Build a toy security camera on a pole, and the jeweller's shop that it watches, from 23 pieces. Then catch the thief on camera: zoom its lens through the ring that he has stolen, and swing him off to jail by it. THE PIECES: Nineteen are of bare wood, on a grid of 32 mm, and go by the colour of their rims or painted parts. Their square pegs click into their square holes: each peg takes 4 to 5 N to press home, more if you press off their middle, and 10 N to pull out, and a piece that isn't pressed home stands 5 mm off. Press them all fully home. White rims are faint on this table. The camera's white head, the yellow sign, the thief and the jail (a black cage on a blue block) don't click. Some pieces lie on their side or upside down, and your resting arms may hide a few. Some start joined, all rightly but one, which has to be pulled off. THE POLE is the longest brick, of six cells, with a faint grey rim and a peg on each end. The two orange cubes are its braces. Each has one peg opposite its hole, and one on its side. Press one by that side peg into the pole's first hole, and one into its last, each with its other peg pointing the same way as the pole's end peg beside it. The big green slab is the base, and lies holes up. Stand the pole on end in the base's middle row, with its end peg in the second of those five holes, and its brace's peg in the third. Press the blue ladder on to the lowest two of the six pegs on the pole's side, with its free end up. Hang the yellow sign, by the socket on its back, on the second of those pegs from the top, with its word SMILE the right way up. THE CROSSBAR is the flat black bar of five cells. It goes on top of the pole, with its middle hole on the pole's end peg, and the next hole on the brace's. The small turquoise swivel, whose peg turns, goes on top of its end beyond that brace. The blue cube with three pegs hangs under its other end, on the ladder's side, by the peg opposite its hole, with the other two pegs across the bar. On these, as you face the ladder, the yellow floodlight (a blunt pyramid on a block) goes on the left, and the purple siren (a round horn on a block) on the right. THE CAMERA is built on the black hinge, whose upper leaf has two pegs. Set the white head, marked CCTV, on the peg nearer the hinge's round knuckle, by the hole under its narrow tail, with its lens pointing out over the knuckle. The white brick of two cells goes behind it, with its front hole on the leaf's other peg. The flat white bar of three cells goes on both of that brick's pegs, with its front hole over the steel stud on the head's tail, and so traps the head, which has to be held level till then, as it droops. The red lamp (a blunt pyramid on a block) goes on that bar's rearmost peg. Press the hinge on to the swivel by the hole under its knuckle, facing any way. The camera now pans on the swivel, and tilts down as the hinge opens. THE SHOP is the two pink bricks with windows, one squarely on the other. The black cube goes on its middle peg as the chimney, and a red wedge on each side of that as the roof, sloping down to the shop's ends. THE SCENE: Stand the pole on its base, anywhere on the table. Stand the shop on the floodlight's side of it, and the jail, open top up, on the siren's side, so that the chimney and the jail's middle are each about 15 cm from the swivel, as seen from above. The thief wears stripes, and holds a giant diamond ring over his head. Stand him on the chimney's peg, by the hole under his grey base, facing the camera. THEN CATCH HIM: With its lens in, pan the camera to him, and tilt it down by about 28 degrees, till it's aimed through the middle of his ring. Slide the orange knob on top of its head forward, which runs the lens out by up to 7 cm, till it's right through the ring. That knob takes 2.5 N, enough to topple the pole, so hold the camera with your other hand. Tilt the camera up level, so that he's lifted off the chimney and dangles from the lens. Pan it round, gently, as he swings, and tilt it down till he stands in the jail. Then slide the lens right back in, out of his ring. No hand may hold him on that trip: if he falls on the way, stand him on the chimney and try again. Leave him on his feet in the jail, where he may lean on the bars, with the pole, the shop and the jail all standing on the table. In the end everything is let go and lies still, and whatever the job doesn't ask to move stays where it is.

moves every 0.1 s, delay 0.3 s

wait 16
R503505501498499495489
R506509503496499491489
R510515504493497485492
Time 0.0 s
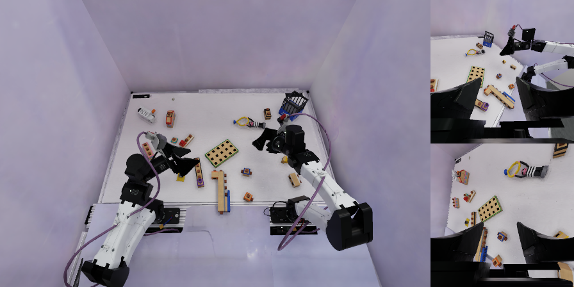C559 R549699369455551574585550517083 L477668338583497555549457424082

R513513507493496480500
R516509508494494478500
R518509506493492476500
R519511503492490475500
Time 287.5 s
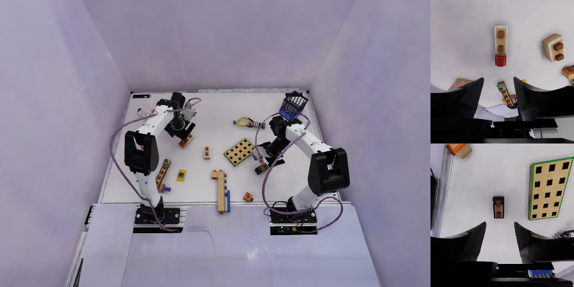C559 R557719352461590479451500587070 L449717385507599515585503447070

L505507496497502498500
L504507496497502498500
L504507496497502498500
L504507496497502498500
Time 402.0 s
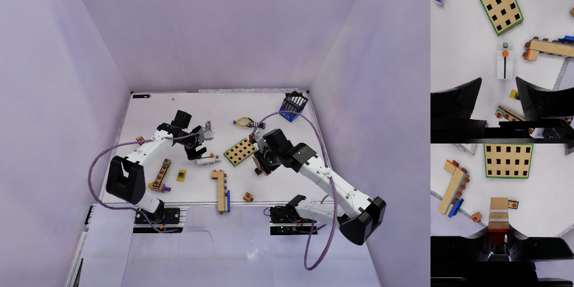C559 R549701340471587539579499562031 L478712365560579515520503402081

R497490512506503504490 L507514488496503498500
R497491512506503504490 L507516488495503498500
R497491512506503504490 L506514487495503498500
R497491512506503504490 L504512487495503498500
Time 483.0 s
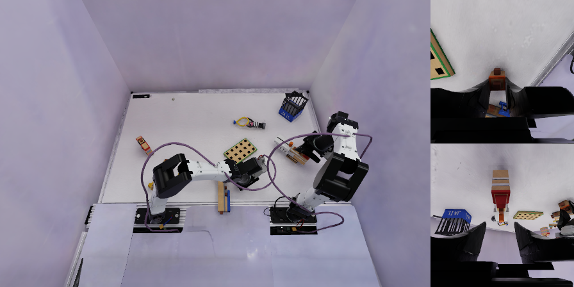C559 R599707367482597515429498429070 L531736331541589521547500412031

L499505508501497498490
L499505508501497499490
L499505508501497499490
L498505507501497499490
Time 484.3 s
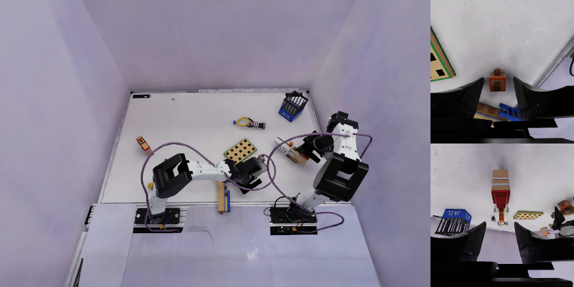C559 R599707367482597515429498429070 L532736332542588522548499412070

L493500504500498502500
L490495502500498502500
R488494501500495500500 L487489501500498503500
R477488501500489500500 L483484500499498504500
R465481500501484501500 L482478499499498504500
R458477498501480501500 L485472499500498502500
R462480494500483502500 L491469501
R459483490500481502500 L495461502501498497500
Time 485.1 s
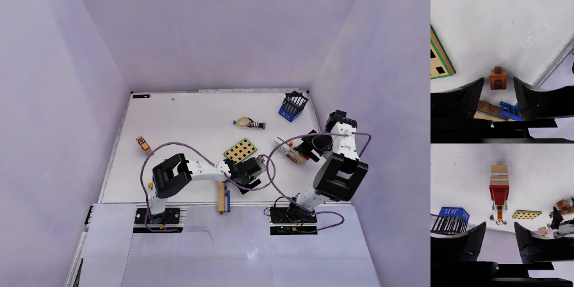C559 R596706368482597514433498426070 L530736331539589521548500412070

R457486488500480503500 L496456503501498496500
R462489488501482502500 L498458503501498496500
R461490487502481503500 L493455511502496495500
R461492485503481503500 L486453519502494494500
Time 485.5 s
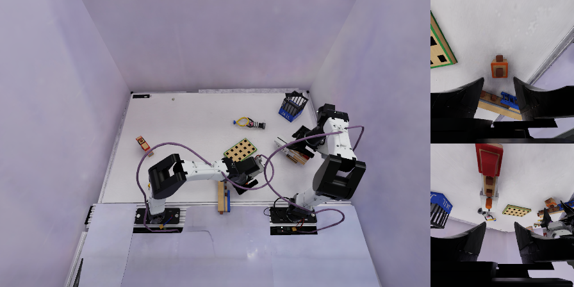C559 R584702368479597510448497415070 L525733330535591520548501412070

R464493486503482502500 L484456521501493494500
R465494483503482503500 L480457528502492493500
R468497481502483503500 L479460529503492493500
R467499479501483503500 L476464532503492493500
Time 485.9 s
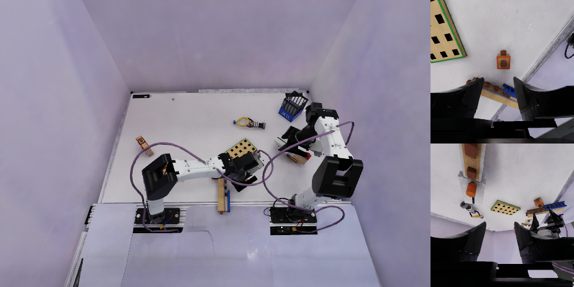C559 R575701366476597505462496408070 L523726331535591521549501413070

R474500481500486502500 L481470525503494494500
R474500479500486503500 L477473523503495495500
R474500478500485503500 L474475521503495496500
R470501474500483503500 L468474524503494496500
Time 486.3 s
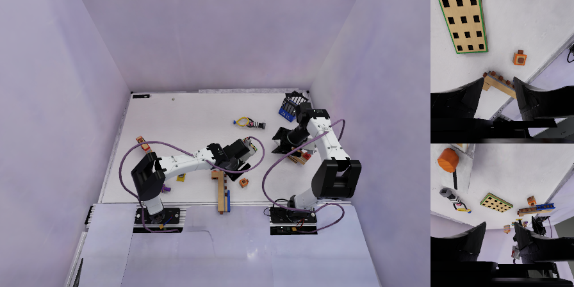C559 R563700363474596503480498402070 L516716342536589528560500420070

R476500478500486503500 L473479518503495496500
R476500475500485503500 L470481515502495497500
R475500473500484503500 L467483513502495497500
R473501471500482503500 L466484514502495498500
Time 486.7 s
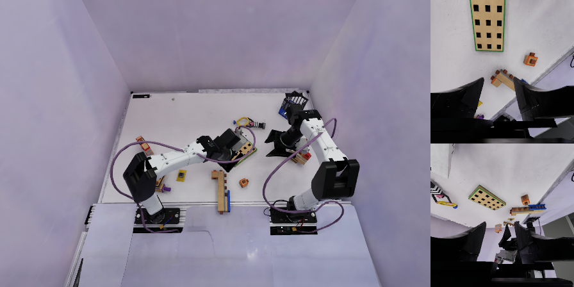C559 R556700358472596499495497400070 L508710350537587533567500426070

R470503466500480503500 L460482515502493498500
R470507464500478504500 L460481514502493497500
R477506470501483503500 L469486507502496498500
R478511472501483504500 L470487505501496498500
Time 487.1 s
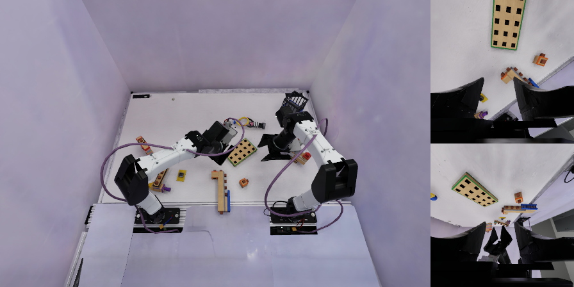C559 R548701353472596494510497401070 L499706356535586538573501432070

R479516474502483505500 L471488503501497498500
R483515479502486504500 L477491501
R482519478503485505500 L476491501501497499500
R483520481504486505500 L479491500502498498500
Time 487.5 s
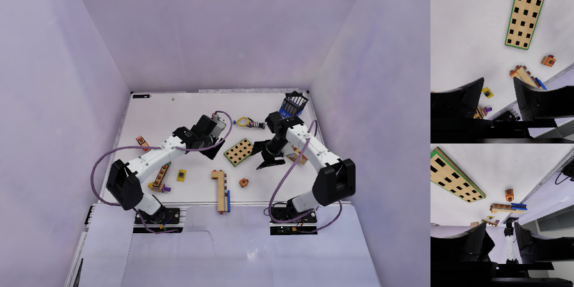C559 R541704344473595487528495404070 L489702361533584543578501438070

R486518483503488505500 L484493499
R487518487503491505500 L484493499501499498500
R490517493504494505500 L488493498
R491520493503495504500 L490494498501500499500
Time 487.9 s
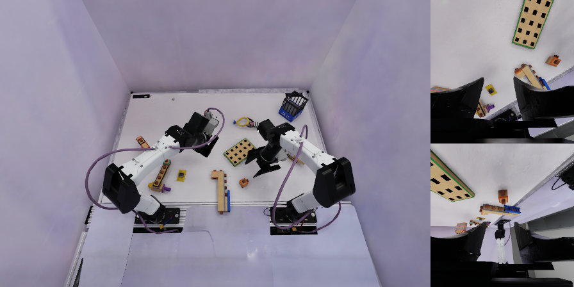C559 R537710337474595482541494409070 L483700362531584545582501442070

R492514494502496504500 L492495497
R493511497502497503500 L495496497
R494512497502498503500 L496496497
R495514495501498502500 L496497497
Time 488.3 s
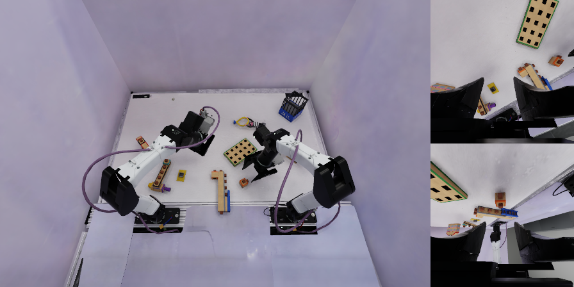C559 R534716334473595482546496411070 L479699363530584546583501444070

R496515494 L496497497
R496511495 L496497497
R497511496 L496496497
R497513495 L496496498
